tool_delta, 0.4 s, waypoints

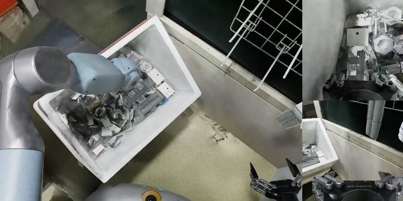R 334 944 82, -11 57 81, 99 2 11, 104. L -164 1187 424, -27 91 30, 67 41 -62, 44. Camera 1520, 0 96 26, 100 0 0

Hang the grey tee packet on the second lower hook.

L499506450500503500456
